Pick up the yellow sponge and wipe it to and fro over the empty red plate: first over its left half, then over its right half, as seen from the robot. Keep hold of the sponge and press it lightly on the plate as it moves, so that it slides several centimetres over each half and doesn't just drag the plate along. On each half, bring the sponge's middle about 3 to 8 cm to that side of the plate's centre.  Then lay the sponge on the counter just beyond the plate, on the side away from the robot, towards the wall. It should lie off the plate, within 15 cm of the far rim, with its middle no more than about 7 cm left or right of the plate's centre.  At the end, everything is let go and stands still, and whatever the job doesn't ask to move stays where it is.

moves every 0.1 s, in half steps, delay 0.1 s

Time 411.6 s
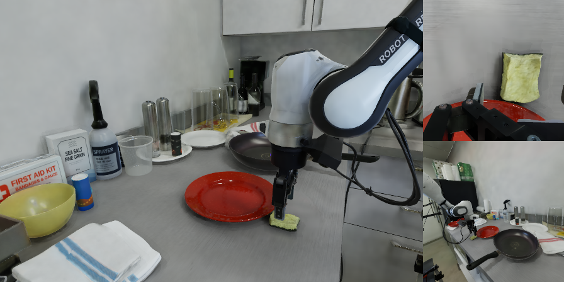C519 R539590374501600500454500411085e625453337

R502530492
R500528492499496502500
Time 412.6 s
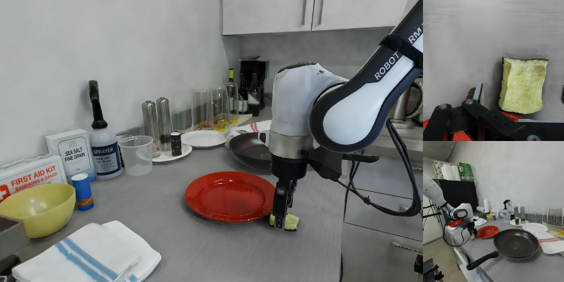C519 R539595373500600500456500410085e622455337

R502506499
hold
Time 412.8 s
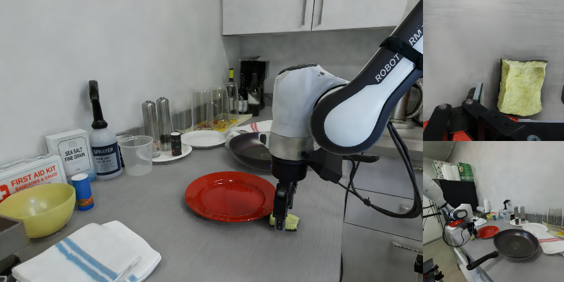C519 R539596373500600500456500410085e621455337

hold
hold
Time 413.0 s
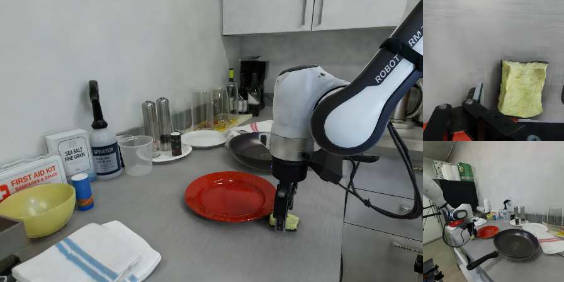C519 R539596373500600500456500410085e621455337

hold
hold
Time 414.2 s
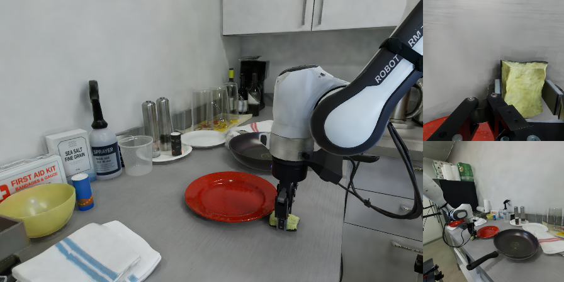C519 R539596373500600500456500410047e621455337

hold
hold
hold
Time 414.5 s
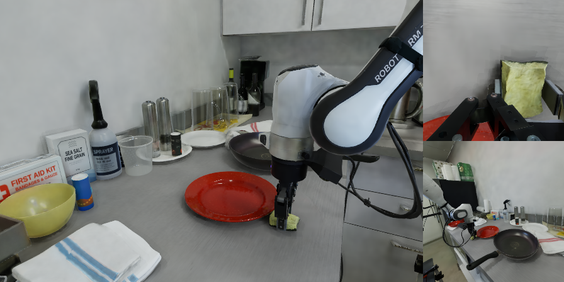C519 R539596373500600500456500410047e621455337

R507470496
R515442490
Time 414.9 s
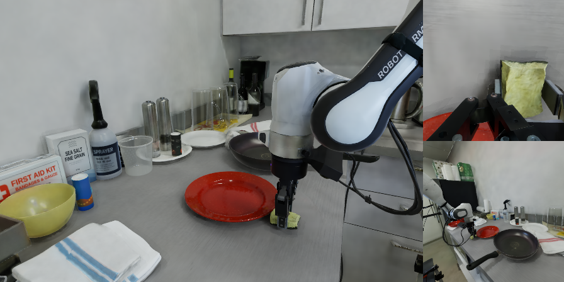C519 R539593372502600500456501410047e623454337

R458402538
R441432551
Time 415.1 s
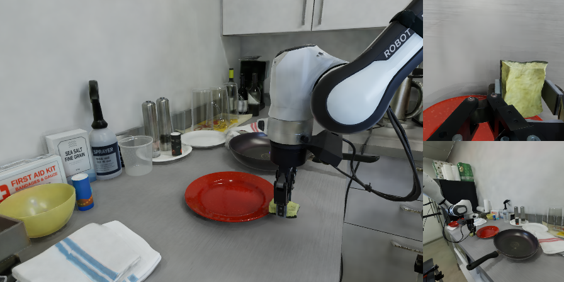C519 R538585373501600500456501410047e626452337

R433468557
R427494562
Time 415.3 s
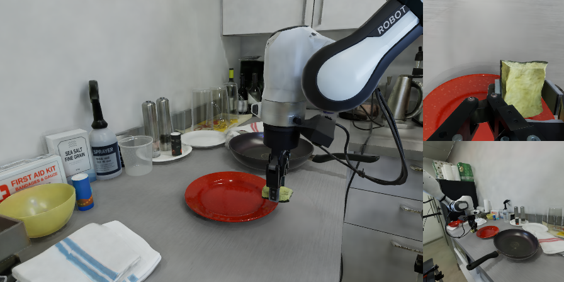C519 R534578377500600500455501411047e627452337

R419512568
R415518569
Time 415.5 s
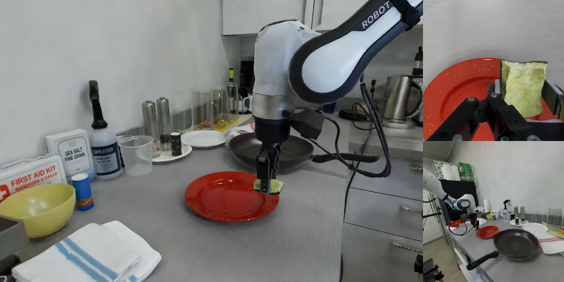C519 R529577381501600502455502411047e624454338

R411522568
R410522563495496503490
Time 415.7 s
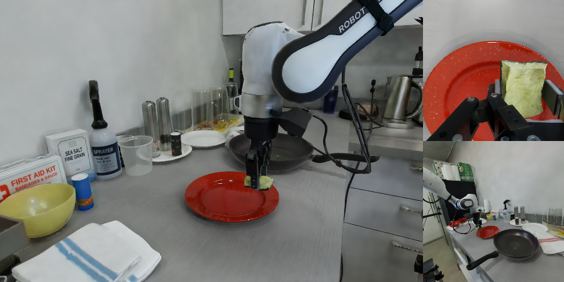C519 R524577386501600502455503411047e620457339

R417522557493496502490
R429520542493496502490
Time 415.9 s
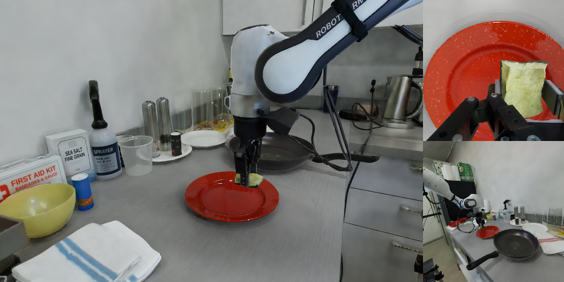C519 R519578390501600503455503411047e615460340

R445530530493496502490
R457536519493498502490
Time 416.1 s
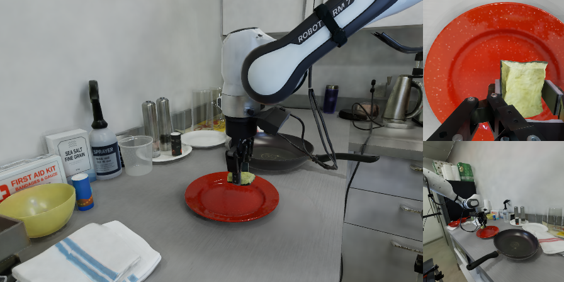C519 R515579394502600503455503411047e611464342

R466540511493498502490
R473538507493498504490
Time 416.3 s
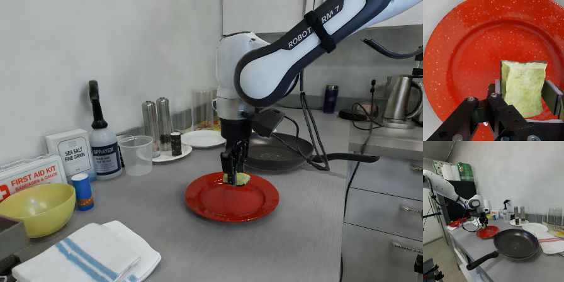C519 R512581396502600503456504410047e608466343

R476534503493498504490
R478528504493498504490
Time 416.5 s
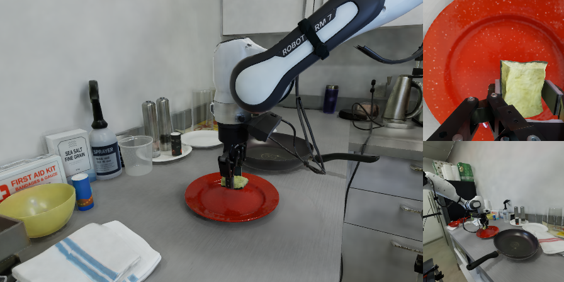C519 R511583396503600503456504411047e606468343

R478526504492498506490
R480524504492498506490
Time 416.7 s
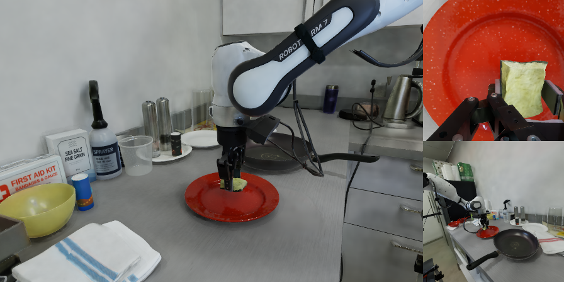C519 R511585397503600503456504411047e605470344

R480526504492498506490
R482520503494498507490
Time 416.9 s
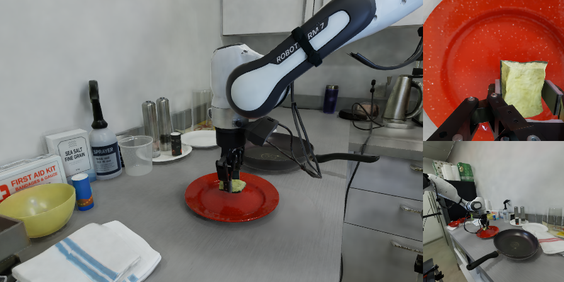C519 R510586397503600503456504411047e605471344

R483516501494498507490
R485510500494498507490
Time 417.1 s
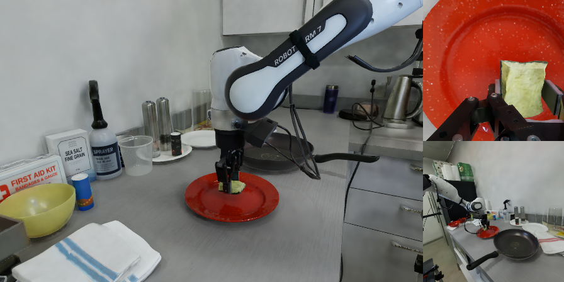C519 R510587397503600502456504411047e604471344

R485508500494498507490
R486508498494498507490
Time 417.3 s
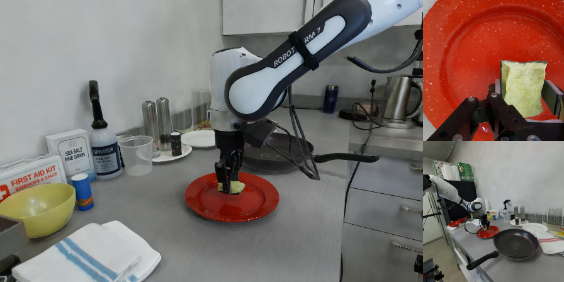C519 R510587397503600503456504410047e604472344

R488508499494498507490
R489508501494498505490
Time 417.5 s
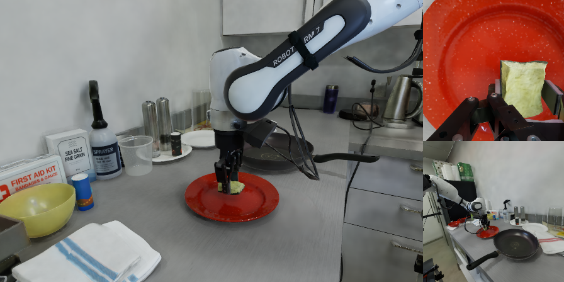C519 R509587397503600502456503410047e604472345

R491506502
R493504502
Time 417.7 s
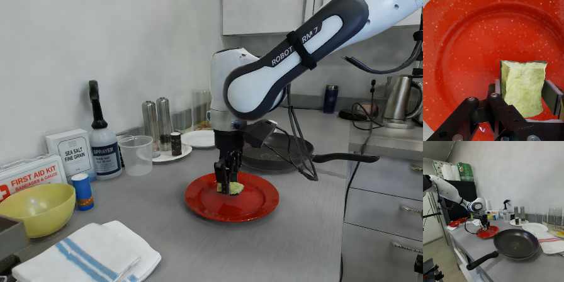C519 R509588397502600500456501410047e604472345

R494502500
hold
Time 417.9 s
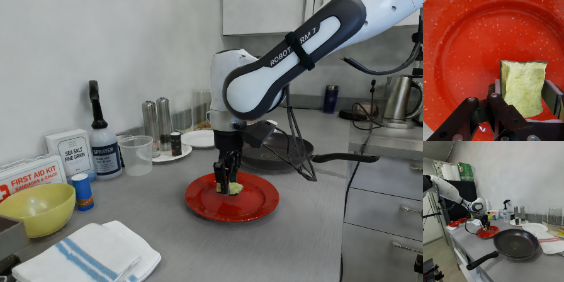C519 R508588397501600499456500410047e603472346

hold
hold
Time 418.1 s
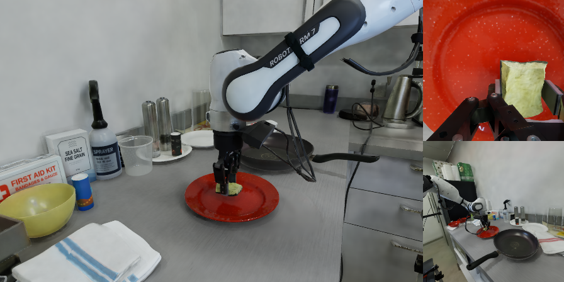C519 R508588397501600499457500410047e603473346

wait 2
R502516501
R502534501
R502542501
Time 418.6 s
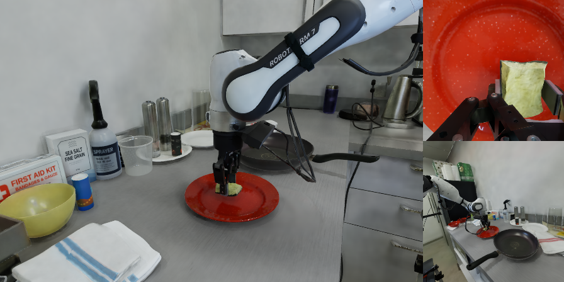C519 R508589397501600500457500410047e603473346

R502546499
R502538499
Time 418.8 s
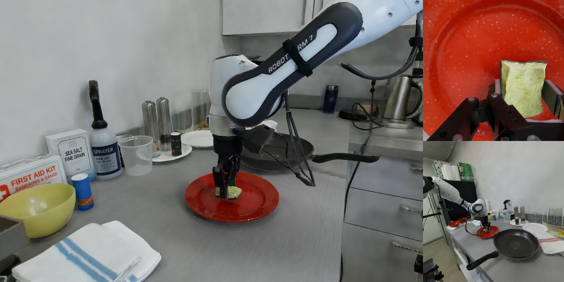C519 R508592397501600500456500410047e602474346

R502530499
R502524499
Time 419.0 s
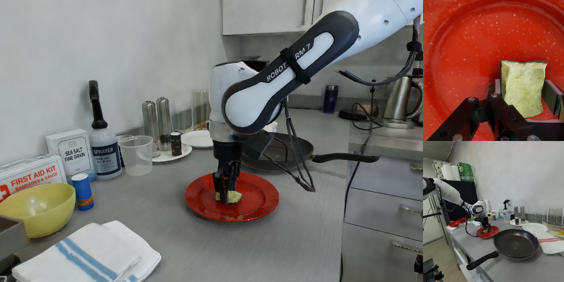C519 R508595397501600500456500410047e601475346

R502520499
R502518499
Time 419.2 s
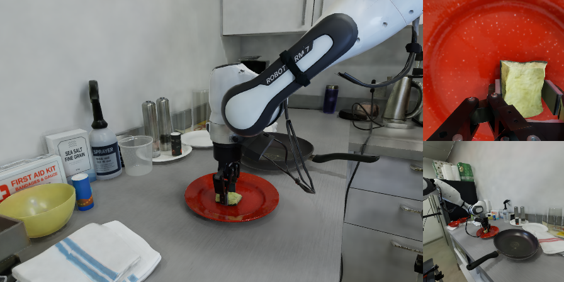C519 R508596397501600500456500410047e601476346

R502518499
R499508489
R494500479
R488500463
R482502449
R483502445
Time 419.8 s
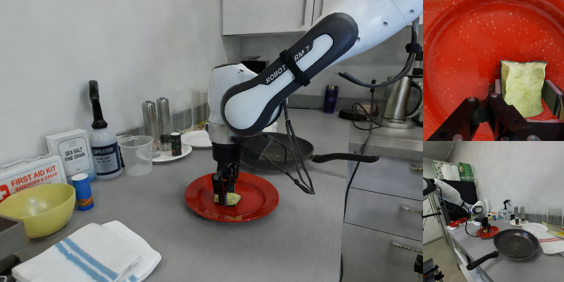C519 R507596395500600499457500410047e601476346

R486502448
R498502479
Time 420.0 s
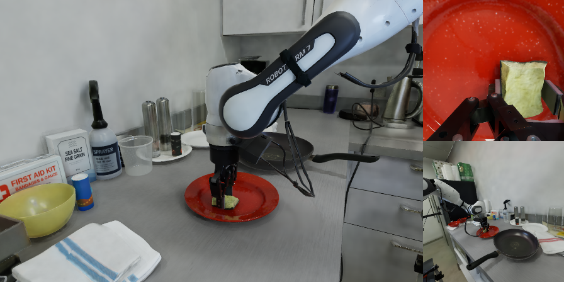C519 R505595392500600499458499409047e600476345

R510502507
R524502540
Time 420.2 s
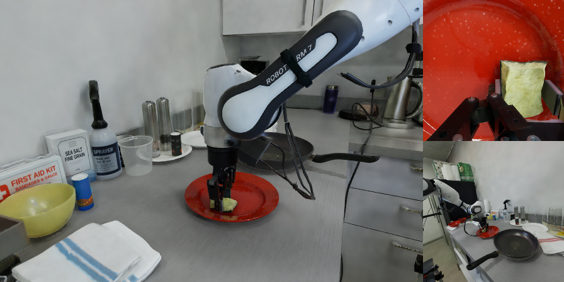C519 R504595390500600499458499409047e600476344

R535502565
R537502572
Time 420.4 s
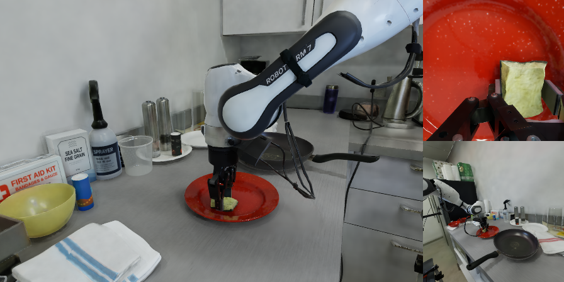C519 R505595392500600499457499410047e600476345

R538502570
R522502532
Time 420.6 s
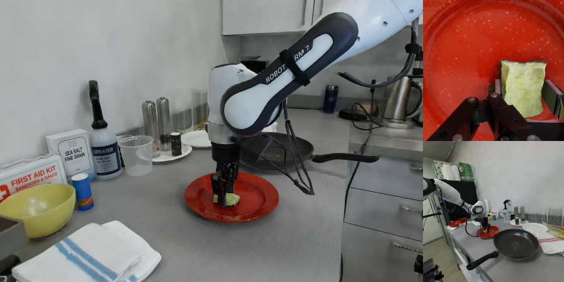C519 R507595397500600499456499410047e601476347

R506502495
R490502457
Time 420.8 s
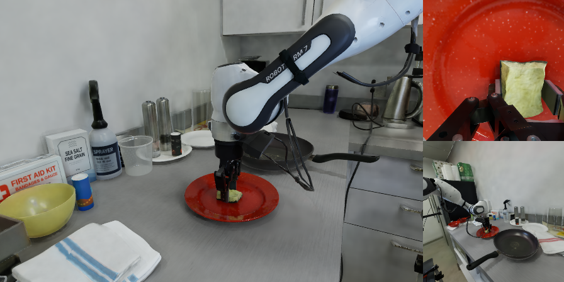C519 R508595400500600499456499410047e601476348

R479502431
R477502424
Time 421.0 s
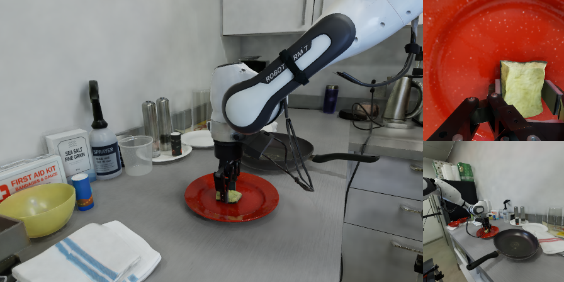C519 R507595398500600499457499410047e601476347

R480502427
R494504465
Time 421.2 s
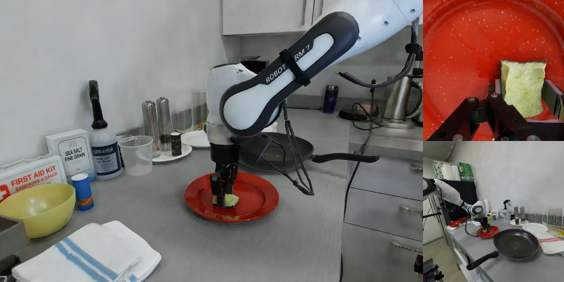C519 R505595393500600499458499409047e600476345

R510504501
R525504541
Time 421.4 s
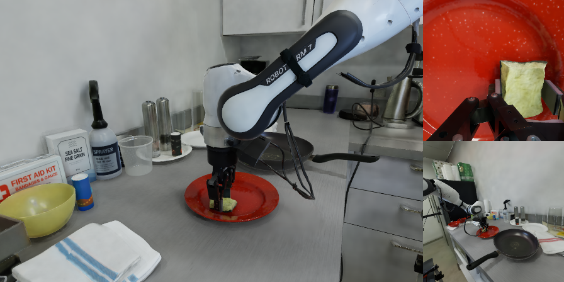C519 R504595390500600499458499409047e600476344

R536504567
R548502585
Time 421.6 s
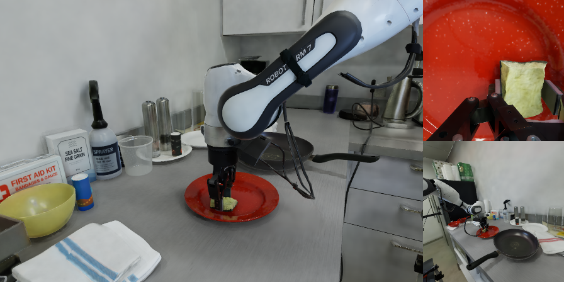C519 R505595392500600499457499410047e600476345

R553502595
R543502573
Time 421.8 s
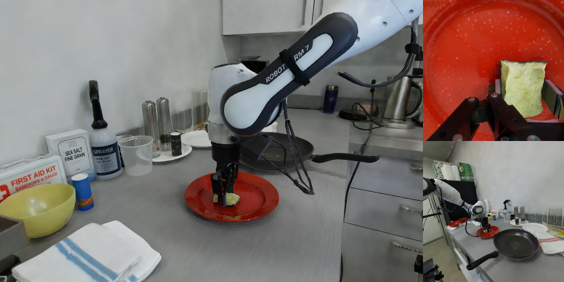C519 R507595398500600499456499410047e601476347

R545504567
R545504566
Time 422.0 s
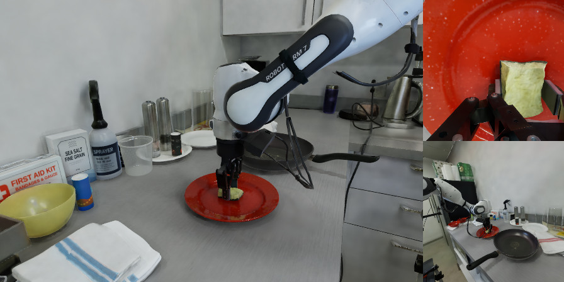C519 R510595404500600499456499410047e602476350

R543502559
R542502556
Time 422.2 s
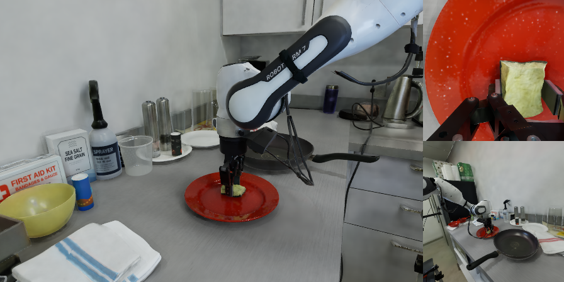C519 R512595408500600499456499410047e602476351

R525504522
R507504492
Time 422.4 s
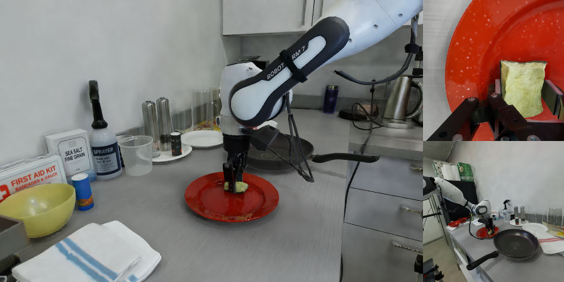C519 R514595413500600499456499410047e603476353

R488502457
R474502434
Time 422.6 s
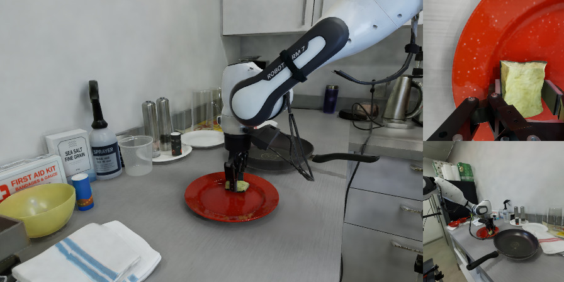C519 R515595413500600499456499410047e603476353

R472502427
R475504430
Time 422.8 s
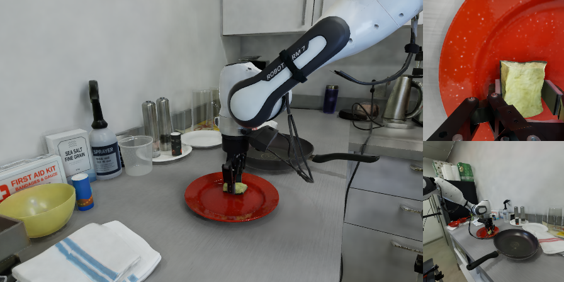C519 R512595409500600499458499409047e602476351

R494504465
R510504501
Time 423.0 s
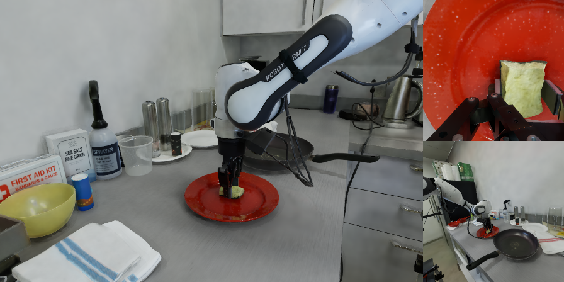C519 R510595404500600499458499409047e602476350

R530504538
R544504561
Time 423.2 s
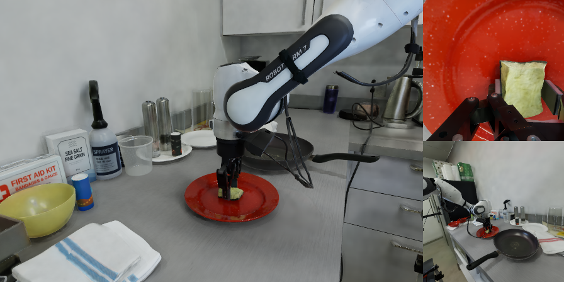C519 R510595404500600499458499409047e602476349

R547504566
R546502564
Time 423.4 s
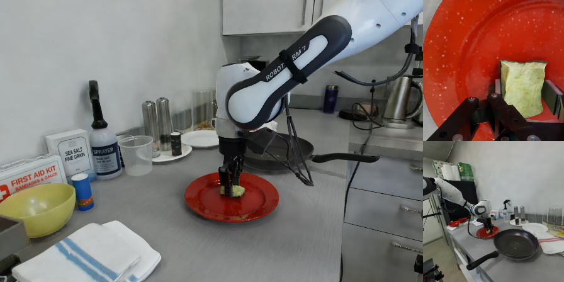C519 R512595408500600499457499410047e602476351

R524502524
R503502484
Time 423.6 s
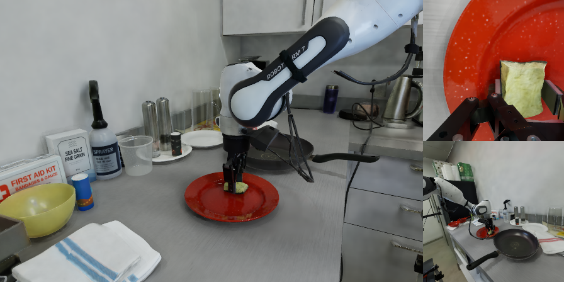C519 R514595412500600499456499410047e603476353

R485502452
R476502434
